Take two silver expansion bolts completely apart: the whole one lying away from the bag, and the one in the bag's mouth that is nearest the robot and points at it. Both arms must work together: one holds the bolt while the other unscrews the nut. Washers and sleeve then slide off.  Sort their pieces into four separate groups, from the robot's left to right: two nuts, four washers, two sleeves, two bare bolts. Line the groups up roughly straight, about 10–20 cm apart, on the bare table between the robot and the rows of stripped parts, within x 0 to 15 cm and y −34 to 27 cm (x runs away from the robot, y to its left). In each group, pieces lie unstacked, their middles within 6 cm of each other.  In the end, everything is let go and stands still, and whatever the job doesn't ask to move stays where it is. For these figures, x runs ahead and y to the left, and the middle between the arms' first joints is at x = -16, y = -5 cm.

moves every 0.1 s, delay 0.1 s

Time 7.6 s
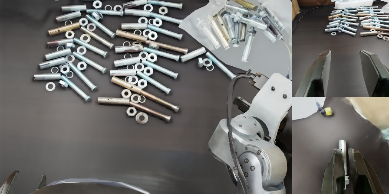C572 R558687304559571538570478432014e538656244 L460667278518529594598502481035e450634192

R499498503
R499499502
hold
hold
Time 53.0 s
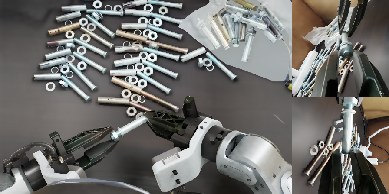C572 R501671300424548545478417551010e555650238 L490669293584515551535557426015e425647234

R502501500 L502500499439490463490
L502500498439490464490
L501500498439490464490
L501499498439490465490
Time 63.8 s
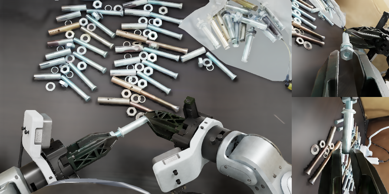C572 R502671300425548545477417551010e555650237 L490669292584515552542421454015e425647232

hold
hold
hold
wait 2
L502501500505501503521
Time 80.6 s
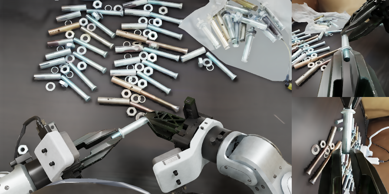C572 R502671300425548545477417551010e555650237 L492669293585514551551500414008e428650232

R502501502
R502501502
R502501501
R502501501
R502501501
R502501501
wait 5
L502501501
L504501503
L504502502500499500518
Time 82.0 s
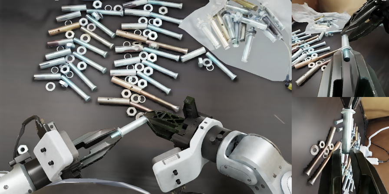C572 R502671300425548545477417551010e555650238 L491669293585514551551499414008e427650232

L503501500500500500518
R498500497 L503498500501500499512
R496501495 L503496500
R497501496 L504495500
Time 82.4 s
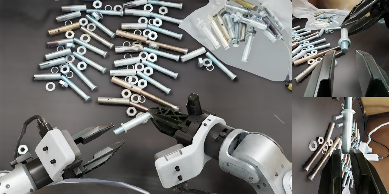C572 R503671302426548547478417551010e556650238 L491670293584516551552498415024e428650232

R497501497 L504495500
R498501497 L503495500
R499501498 L502496500
L502497500
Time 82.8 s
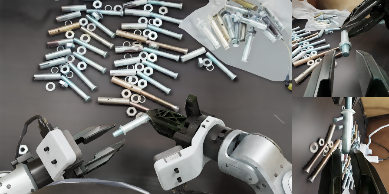C572 R502671301425548546478417551010e556650238 L492670293585515551552499414024e428650232

L501498500
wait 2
L498500499
L496500498
L494499497
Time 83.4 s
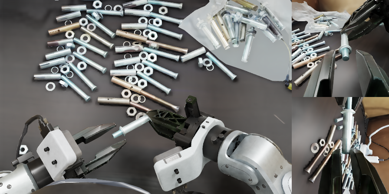C572 R502671301425548545478417551010e556650237 L492669293585514551552499414024e428650232

L493499498
L495499499
L497499500
L498500500
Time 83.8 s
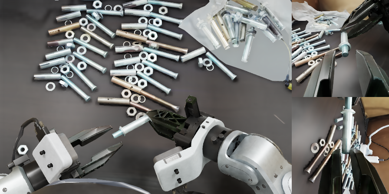C572 R502671301425548545478417551010e556650237 L491669292585514551552500414024e427649231

L498500500
L498500500
L498500500
hold
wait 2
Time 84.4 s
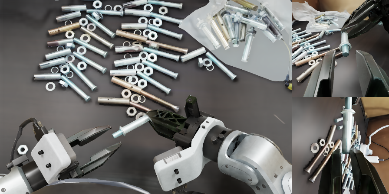C572 R502671301425548545478417551010e556650237 L490669292585514551552499414024e427649231

hold
L502501501500501500490
L504502503500501500490
L504502503500501500493
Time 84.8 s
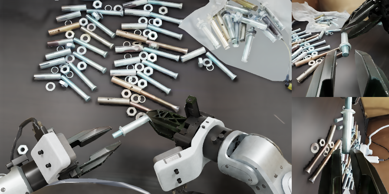C572 R502671301425548545478417551010e556650237 L491669292585514551551500414019e427649231

L504504501
L504504501
L505503501
L504503501
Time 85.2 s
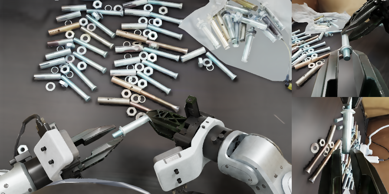C572 R502671301425548545478417551010e556650237 L492669293585513550551499414015e428650232

L504503501
L503503501
L502503501
L501503500
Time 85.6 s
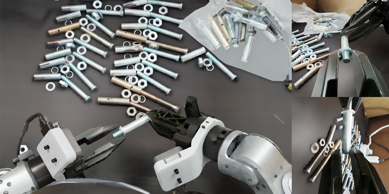C572 R502671301425549545478417551010e556650237 L492669293586513550551499414015e428650233

L501503500
L501503500
L501503500
L501502500
hold
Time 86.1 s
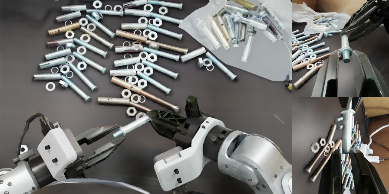C572 R502672301426549546477417552010e556650237 L493669294586513550551499414015e428650233

hold
hold
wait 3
L500501500500500500492
L500500500500500500492
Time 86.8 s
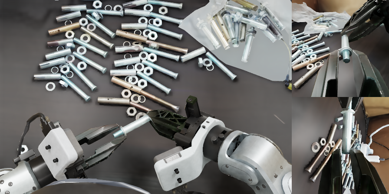C572 R503672301426549546477418552010e556650237 L493669294585514550551499414014e428651233

L500500500500500500495
hold
R499499500
L499500499500500500504
L497499498
L496499497
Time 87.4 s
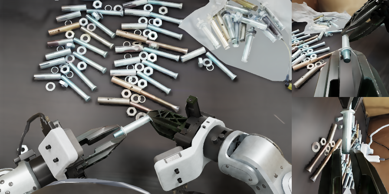C572 R503672301426549545477418552010e556650237 L493669294585514550551499414012e428651233

L495499497
L495499499
R501499502 L496500499
R501499502 L498500500
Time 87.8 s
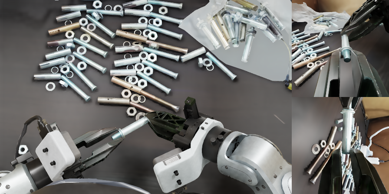C572 R502672300425549545477417551010e556650237 L492669293585514550551500414012e428650232

R501500502 L498500500
R501500502
hold
L498499500
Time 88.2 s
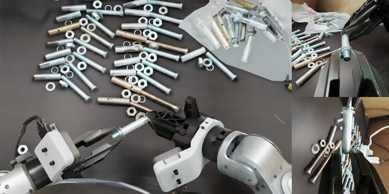C572 R502671300425549545477417551010e555650237 L492669293585513550551500414012e428650232

L498497500
L496497499
L495498497
L496498498
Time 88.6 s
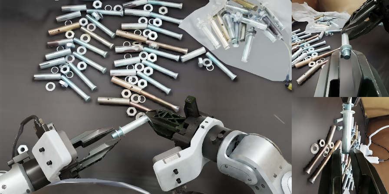C572 R502671301425549545477417551010e555650238 L491669293585514550551499414012e427649232

L495497498
L494497497
L495496498
R502502500 L497497500
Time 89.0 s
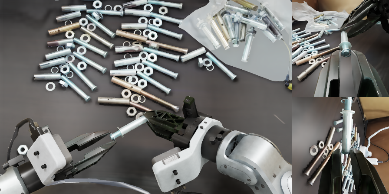C572 R501671300424548544477417551010e555650238 L489669291586514550550499414012e426648231

R504502501 L498498501
R504502501 L498498501
R503502501 L498498502
R504502501 L499499502
